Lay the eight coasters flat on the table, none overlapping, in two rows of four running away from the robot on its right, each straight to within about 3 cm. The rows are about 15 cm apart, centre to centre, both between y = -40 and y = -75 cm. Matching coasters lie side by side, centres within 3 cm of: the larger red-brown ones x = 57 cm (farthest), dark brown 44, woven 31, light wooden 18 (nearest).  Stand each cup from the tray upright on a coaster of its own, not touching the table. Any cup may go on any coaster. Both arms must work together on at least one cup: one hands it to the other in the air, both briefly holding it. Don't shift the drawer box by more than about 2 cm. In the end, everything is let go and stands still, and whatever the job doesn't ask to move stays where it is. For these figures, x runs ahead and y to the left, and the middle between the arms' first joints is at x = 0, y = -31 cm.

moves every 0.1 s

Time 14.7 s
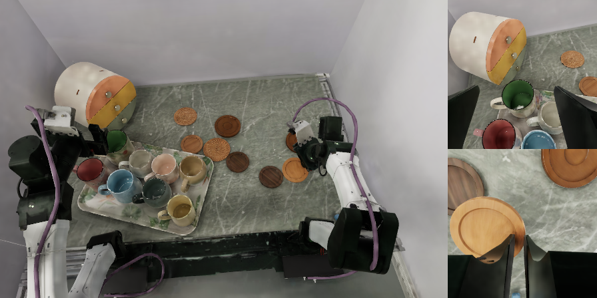C559 R566703353480585549585489552010 L404641355503514599599514495092

R511529456490500507491
R503533465490500507491
R495534477492499508491
R491535484493499508491
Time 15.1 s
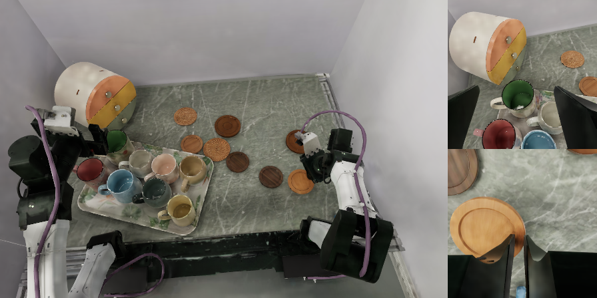C559 R570710345480587545586494550010 L404641355503514599599514495092

R493532488494500507491
R494524492495501506491
R495520494497500505491
R494519494497500505491
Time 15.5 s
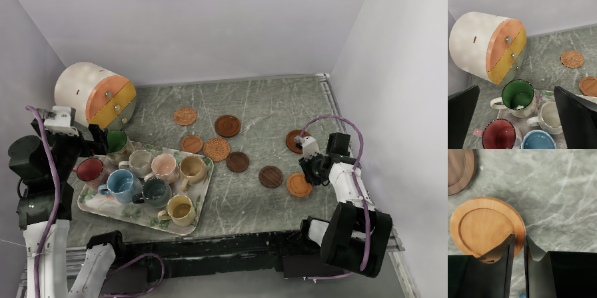C559 R570715345479587544587495550010 L404641355503514599599514495092

R493521492496500505491
R493522490495500505491
R493521491495500505491
R493521491495500505491
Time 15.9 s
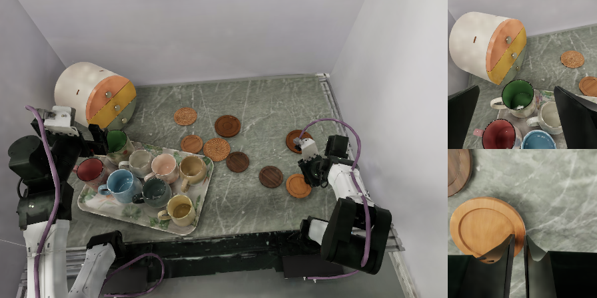C559 R570718345479587545587496550010 L404641355503514599599514495092

R493519491495500506491
R493516490495500505491
R493513490496500505491
R493512489496500505491
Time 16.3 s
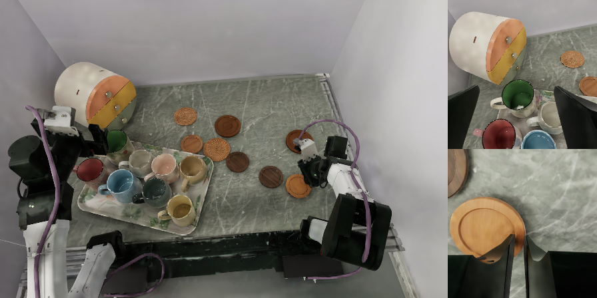C559 R570720346479587545587495550010 L404641355503514599599514495092

R492512488495500505491
R492511488495500506491
R493510489495500505491
R495507492496500504491
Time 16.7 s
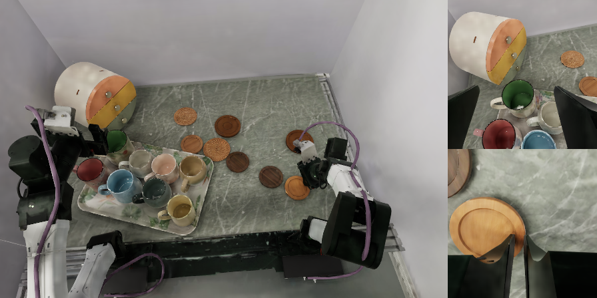C559 R569721345477587543587499549010 L404641355503514599599514495092

R496505493497500502491
R496505494497500502491
R498504494
R499502496
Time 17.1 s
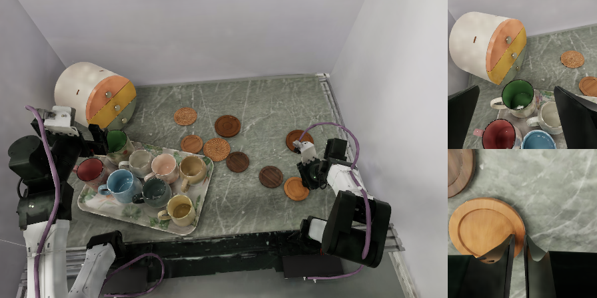C559 R569722344475587543587500550010 L404641355503514599599514495092

R499502496
R499502496498500500515
R499502496498500500515
R499502496498500500514
R499501497
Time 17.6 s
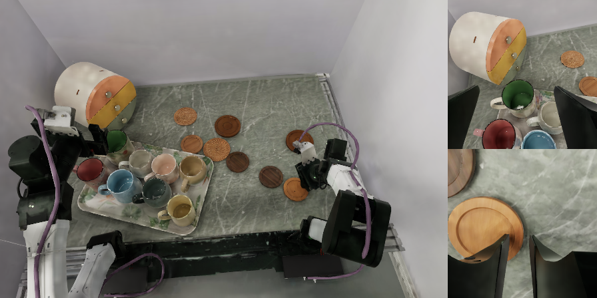C559 R569723344475587542587501550024 L404641355503514599599514495092

R499501497
R500501497
R500501497
R500488497
R500476497
R489460504498500499500
R481444518502499497500
